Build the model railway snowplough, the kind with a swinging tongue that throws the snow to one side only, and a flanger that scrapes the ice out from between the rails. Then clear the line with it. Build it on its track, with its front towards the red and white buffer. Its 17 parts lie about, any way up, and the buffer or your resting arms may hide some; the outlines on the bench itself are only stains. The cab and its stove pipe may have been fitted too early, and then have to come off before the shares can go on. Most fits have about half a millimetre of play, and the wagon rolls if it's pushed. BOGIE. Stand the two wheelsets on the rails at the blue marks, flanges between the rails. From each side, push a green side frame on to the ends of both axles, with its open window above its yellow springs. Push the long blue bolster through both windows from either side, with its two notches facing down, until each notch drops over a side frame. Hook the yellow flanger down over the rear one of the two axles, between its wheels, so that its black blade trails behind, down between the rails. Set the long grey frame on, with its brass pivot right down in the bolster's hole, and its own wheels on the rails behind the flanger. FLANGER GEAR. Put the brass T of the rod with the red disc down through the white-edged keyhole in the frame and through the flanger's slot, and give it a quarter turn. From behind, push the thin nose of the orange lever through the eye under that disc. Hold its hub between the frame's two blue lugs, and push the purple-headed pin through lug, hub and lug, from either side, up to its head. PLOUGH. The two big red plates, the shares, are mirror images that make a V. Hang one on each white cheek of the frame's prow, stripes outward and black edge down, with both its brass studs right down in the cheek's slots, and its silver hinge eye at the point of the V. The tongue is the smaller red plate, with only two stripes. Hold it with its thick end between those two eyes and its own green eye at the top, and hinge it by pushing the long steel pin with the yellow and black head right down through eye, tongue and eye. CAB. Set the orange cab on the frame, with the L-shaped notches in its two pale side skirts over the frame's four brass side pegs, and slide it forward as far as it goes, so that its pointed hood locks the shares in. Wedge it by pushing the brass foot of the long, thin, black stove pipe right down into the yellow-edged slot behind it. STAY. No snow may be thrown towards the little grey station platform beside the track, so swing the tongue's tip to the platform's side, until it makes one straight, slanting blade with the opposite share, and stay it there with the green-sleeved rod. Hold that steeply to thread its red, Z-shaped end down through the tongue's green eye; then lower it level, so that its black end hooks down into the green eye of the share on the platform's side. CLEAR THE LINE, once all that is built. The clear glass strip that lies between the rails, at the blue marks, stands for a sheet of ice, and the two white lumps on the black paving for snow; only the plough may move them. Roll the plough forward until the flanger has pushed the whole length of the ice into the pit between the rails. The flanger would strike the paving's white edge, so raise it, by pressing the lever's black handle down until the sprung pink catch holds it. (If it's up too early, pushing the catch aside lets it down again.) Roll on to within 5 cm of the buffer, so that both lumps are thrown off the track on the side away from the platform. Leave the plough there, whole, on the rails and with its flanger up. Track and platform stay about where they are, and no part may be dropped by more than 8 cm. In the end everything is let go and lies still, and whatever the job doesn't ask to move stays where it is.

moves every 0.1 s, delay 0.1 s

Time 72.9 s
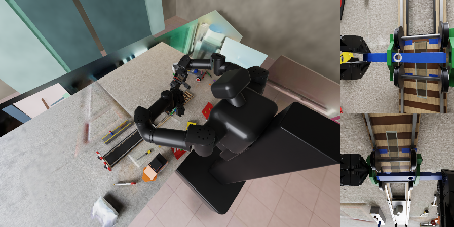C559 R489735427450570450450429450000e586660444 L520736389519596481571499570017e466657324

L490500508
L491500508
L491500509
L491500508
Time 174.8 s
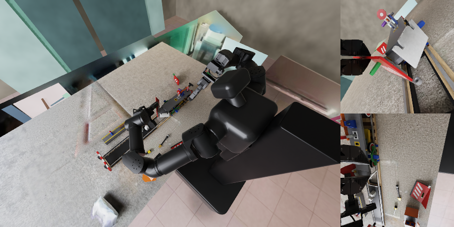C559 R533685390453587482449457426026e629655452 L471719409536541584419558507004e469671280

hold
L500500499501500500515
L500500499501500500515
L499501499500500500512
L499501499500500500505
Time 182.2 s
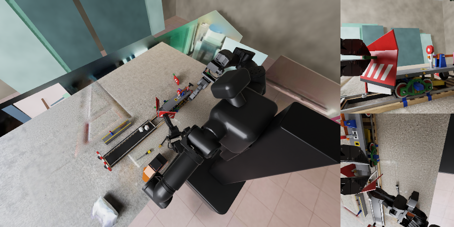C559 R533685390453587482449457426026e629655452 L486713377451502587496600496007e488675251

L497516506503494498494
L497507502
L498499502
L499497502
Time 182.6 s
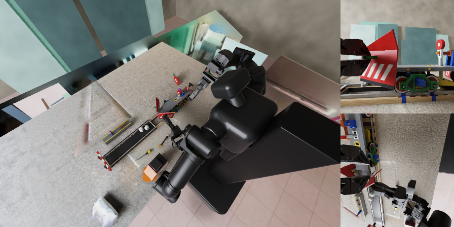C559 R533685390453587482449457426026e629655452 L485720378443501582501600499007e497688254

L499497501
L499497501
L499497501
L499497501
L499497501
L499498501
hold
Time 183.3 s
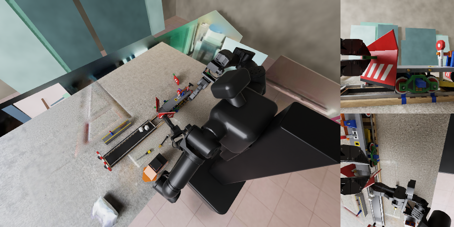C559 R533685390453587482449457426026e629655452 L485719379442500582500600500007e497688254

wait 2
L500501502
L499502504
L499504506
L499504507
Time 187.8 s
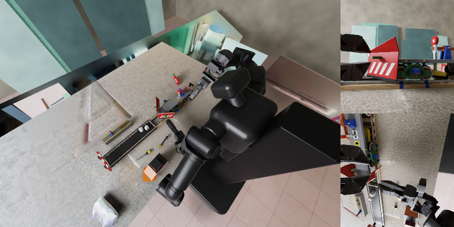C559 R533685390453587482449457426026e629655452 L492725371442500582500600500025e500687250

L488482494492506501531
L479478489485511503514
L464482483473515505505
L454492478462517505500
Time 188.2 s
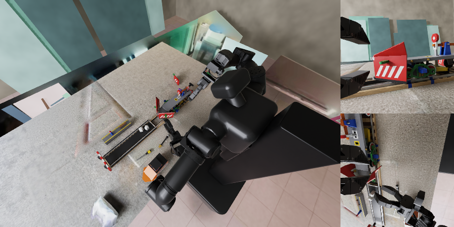C559 R533685390453587482449457426026e629655452 L485721366452516586498598481061e489667248

L449490474457512503500
L450490473455506501500
L456486470458498493500e516419513
L456485465461490487500e511456510
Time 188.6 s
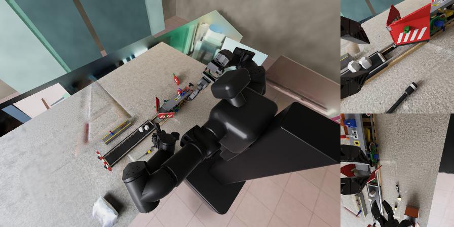C559 R533685390453587482449457426026e629655452 L467724350465572560497564423061e478620252

L463485461468486477500
L467487459477480470500
L473499453487478466500
L482511449496478463500
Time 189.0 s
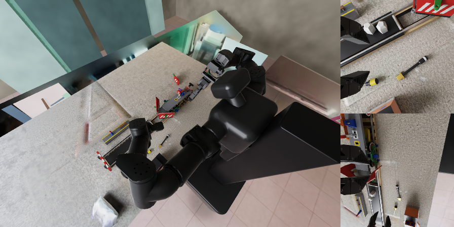C559 R533685390453587482449457426026e629655452 L457722331494599516533517407061e480612254

L491524454500483472500
L497531465502488483500
L506524480501494491500
L504517489500498497500
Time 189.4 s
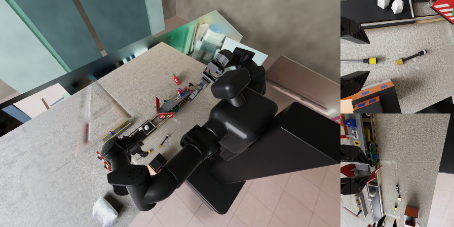C559 R533685390453587482449457426026e629655452 L455731315526595518555500416061e477621252

L503507499
L501502500
hold
hold
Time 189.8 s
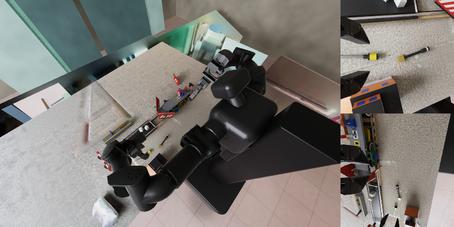C559 R533685390453587482449457426026e629655452 L455734313527594518556500417061e477623252

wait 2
L502504502501500500485
L503509503501500499485
L506518504501501498488
L507524505501502498495
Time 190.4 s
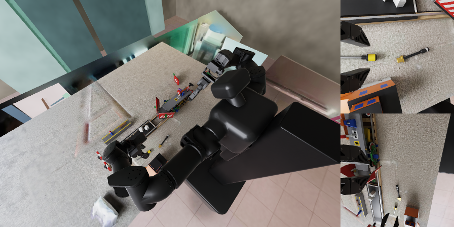C559 R533685390453587482449457426026e629655452 L456736315528594519555500417049e477626252

L506522504
L504517503
L503512502
L503510502
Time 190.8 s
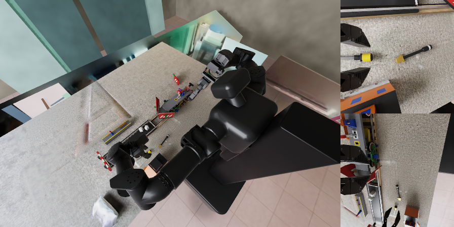C559 R533685390453587482449457426026e629655452 L459744316530593519554500416046e475634252

L501506502
L500502501
hold
hold
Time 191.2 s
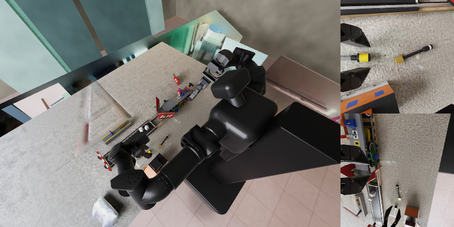C559 R533685390453587482449457426026e629655452 L459746317530593520554500416046e475636251

hold
L499501499500499500460
L499501500500499500460
L500501499499500500464
L501500500499500500482
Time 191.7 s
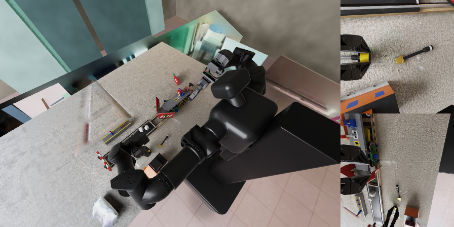C559 R533685390453587482449457426026e629655452 L459746317530593520555500416019e475636251

L501500500500500500482
L501500500500500500482
hold
hold
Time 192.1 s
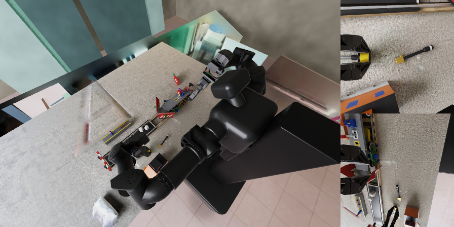C559 R533685390453587482449457426026e629655452 L459746317530594519555500416019e475635252

L500495500
L500489500
L501476502500499500490
L502466505501498501490
L513462520501488502490
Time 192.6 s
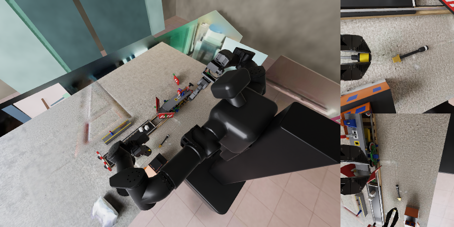C559 R533685390453587482449457426026e629655452 L460740317530593520556499417019e476629252

L526463533501478501490
L540472542499471500490
L545481546498466500490
L549487547497468500490
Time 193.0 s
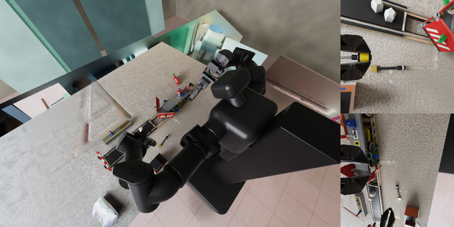C559 R533685390453587482449457426026e629655452 L470727331519594529584500446019e480615252

L543490546498471500490
L528492530499484500490
L521495523500490501490
L513498516500490502490e488531509
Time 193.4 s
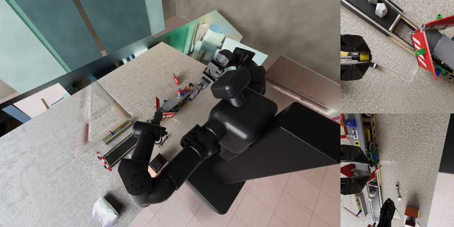C559 R533685390453587482449457426026e629655452 L485725345508595530598498480019e476626253

L518496520501488500490e487481523
L511499514499490501490
L529508524498484500490
L543511537499473501490
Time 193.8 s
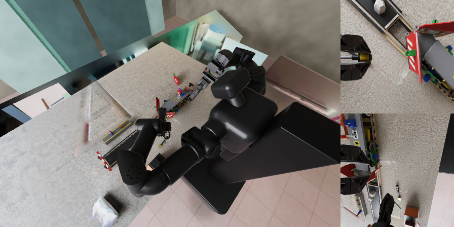C559 R533685390453587482449457426026e629655452 L492724354502595532600499499019e470627263

L552523534499474500490
L555530531500477500490
L546533521501484499490e485546579
L538534514501490498490e494553558
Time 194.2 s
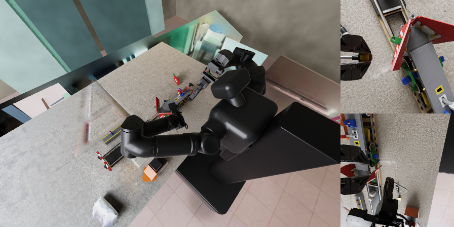C559 R533685390453587482449457426026e629655452 L507732369486594532594502535019e461625294

L521527506500494498490
L509517502
L501508501
L500502500
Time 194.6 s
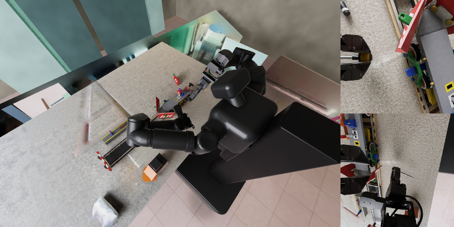C559 R533685390453587482449457426026e629655452 L515741371486594531591500542019e460638308

hold
hold
L500504501
L500509500
L500513499
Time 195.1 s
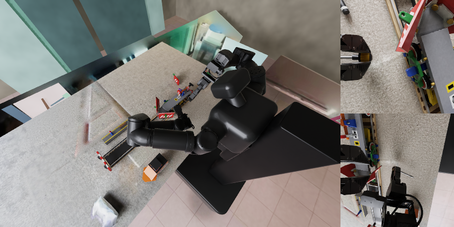C559 R533685390453587482449457426026e629655452 L515742371486594531591500542019e460639309

L500513499
L501507499
L501503499
hold
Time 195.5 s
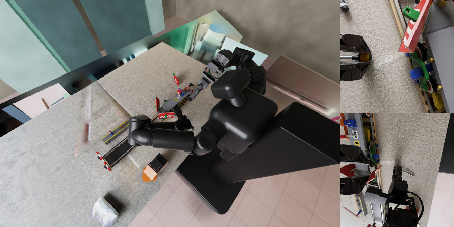C559 R533685390453587482449457426026e629655452 L515746371486594531591500542019e460642310

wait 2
L500499501501500501516
L500499501501500501516
L501495497500500500513
L501490496500500500506
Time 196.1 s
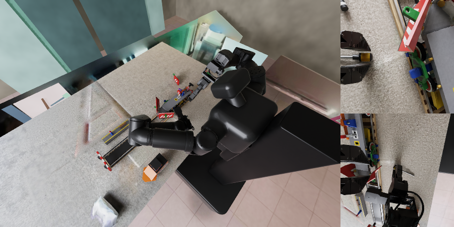C559 R533685390453587482449457426026e629655452 L515746371485594532591500542030e460642310

L502479494
L503471492
L503474495
L502481498
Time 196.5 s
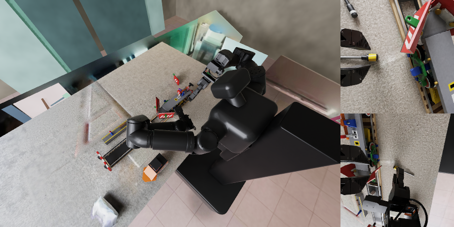C559 R533685390453587482449457426026e629655452 L517738367486594531591500542034e460638306

L500490499e499499491
L499496501e499502494
L499499501
L499499501
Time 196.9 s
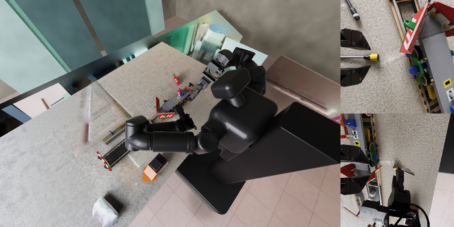C559 R533685390453587482449457426026e629655452 L517735367486594531591500542034e460636303

hold
hold
R496498505500501500535
R493496509501502500535
R483497521501503501526
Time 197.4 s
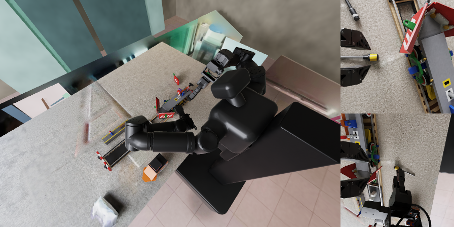C559 R532685392453587483448457426044e628655453 L517735367485594532591500542034e460637303

R475498530501505501510
R467502545502508500500
R464505554503508499500
R466511562504509498500
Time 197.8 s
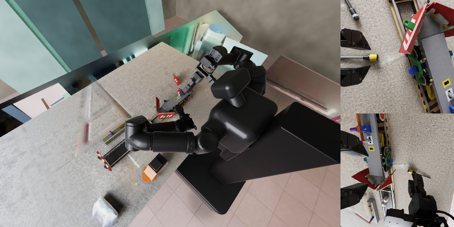C559 R521685407452587489442459430061e624655453 L517735367485594532591500542034e460637303

R469516564504510497500
R476521564504510495500
R481524565505509494500
R488529565505509493500
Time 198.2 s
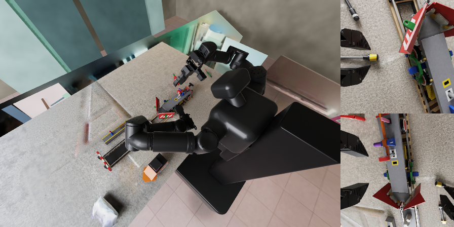C559 R510692434456590501431467436061e618655453 L517735367485594532591500542034e460637303

R494533564505509492500
R502536562505508490500
R507538560505508490500
R514540557505508489500
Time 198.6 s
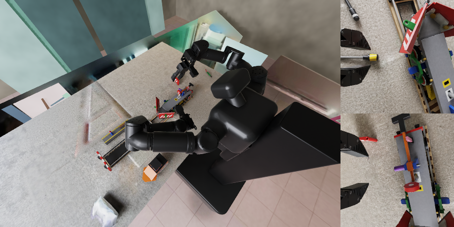C559 R509706461468594514420481443061e611655453 L517735367485594532591500542034e460637303

R520541552504507488500
R518537540503505490500
R515532530502504492500
R508523517501502495500
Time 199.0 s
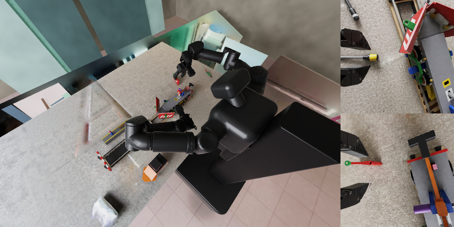C559 R517722481484596521414497450061e606656452 L517735367485594532591500542034e460637303

R503516509
R500508503
R500503500
R499501498
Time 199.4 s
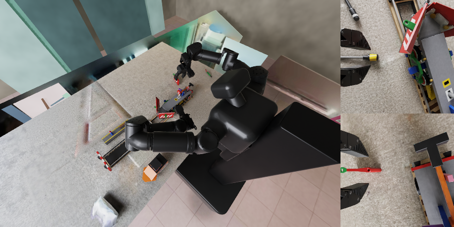C559 R519727485487597522413500451061e603656452 L517735367485594532591500542034e460637303

R499501498
R499501498
R499501498
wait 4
R500506501500501500478
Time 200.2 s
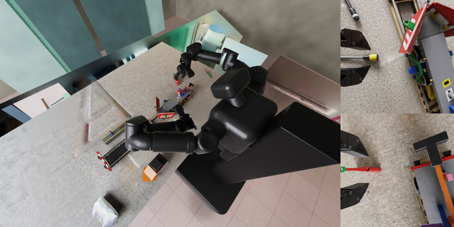C559 R518727484487597522413500451061e603656451 L517735367485594532591500542034e460637303

R500510503500501500478
R499519505500501499484
R498525506500500500494
R499523504
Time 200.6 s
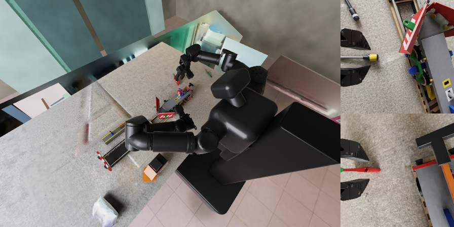C559 R517733486487597523413500451041e602657451 L517735367485594532591500542034e460637303

R501518505
R499513503
R499512502
R500507502
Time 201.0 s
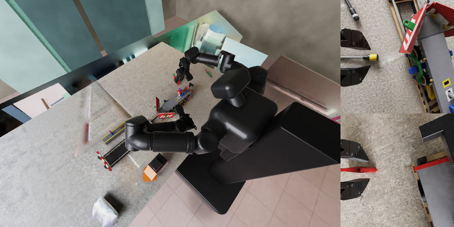C559 R517740487487597522413500451040e599659450 L517735367485594532591500542034e460637303

R501502501
hold
hold
R500500500500501500460
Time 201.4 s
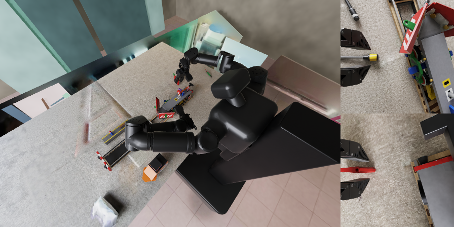C559 R517741487487597522413500451040e598659449 L517735367485594532591500542034e460637303

R500500501500501500460
R500500500500500500471
R500500500500500500487
R500500500500500500486
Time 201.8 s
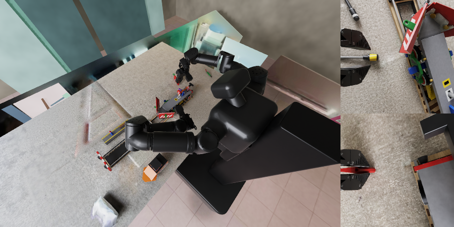C559 R517741487488597522412500452014e599659449 L517735367485594532591500542034e460636302

R500500500500500500486
R500494500 L500494500500501500493
R500488500 L499488499500502500493
R497473496498499502490 L488477502504510500494
R496463490497498504490 L478471502507517500500
R490456473494494508490 L458470502511526505500
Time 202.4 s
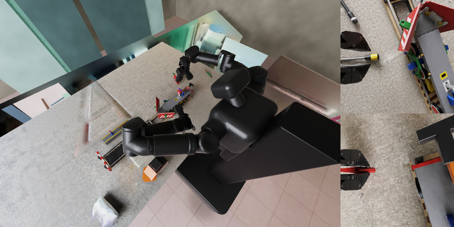C559 R517734485486597520413498451014e600658450 L516729366491593535595498531028e461632292

R486456457490490511490 L447471503515534508500
R484458448487488513490 L442476501514532512500e536550408
R484462444486488512490 L444478501513528514500e543585428
R484465441484489511490e502508498 L454480502511522513500e542581454
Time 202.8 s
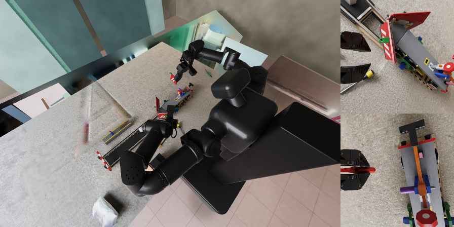C559 R510717466469595500423475441014e606656452 L498720366502585553599508485027e472637258

R483467439483490510490e496511496 L461479502510520514500e539557468
R482469437482490508490 L455473499509527522500e536530471
R482470436482490507490 L449466497509533531500e531512474
R482471437482492506490 L446453498503539542500e511493488
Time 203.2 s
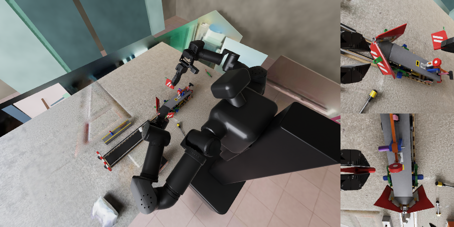C559 R503703440459586471437450440014e604659451 L484710370502576565586532460027e482655246

R482471435481494504490 L446446499497541550500e493480501
R482472434481495503490e483518489 L461437514491537547500
R483473434481496502490e482522486 L479435527488527537500
R483473435480498501490 L495438540485525529500
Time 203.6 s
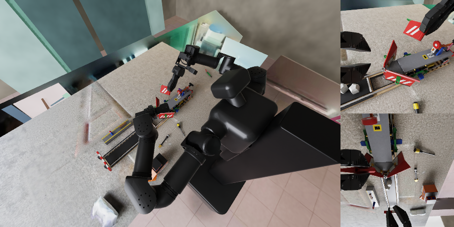C559 R495690413457572446445431452014e599663448 L467688374490578562524563426027e478644251

R483474436480499500490 L502444546482523523500
R487479446484500499490 L503470543485519516500
R490483455487501499490 L502496538489514510500
R494488470491501499490e494513490 L501513520493507504500
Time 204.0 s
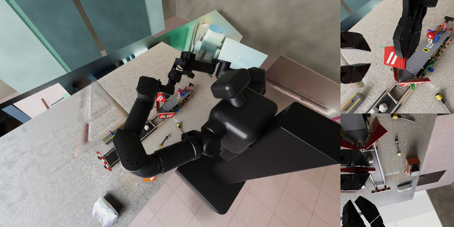C559 R488680389457556429445421471014e594670443 L469672391483586548482545413027e466617276

R497493481495500499490e495511492 L500514508497502501500
R498496492 L499509502
R499499497 L499504501
hold
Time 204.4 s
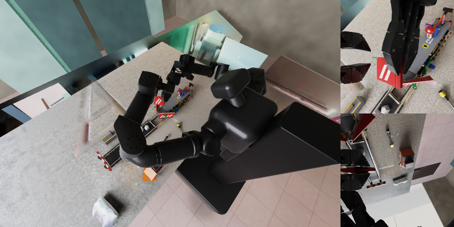C559 R487678383457552426445420476014e592673441 L469675395483588545477541412027e465613284

hold
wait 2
L500505501500500500494
L499508503500500500494
L498516506
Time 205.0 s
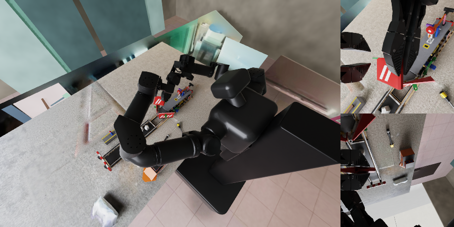C559 R487678383457552426444420477014e592673441 L468677395483588545477541412024e465614284

L496520509
L497520508
L497515506
L497512505
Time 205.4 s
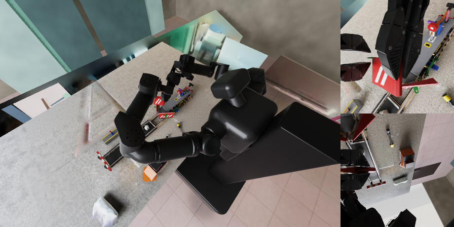C559 R487678383457552426444420477014e592673441 L467684399483588545477541412021e464615288

L497510504
L499505502
hold
hold
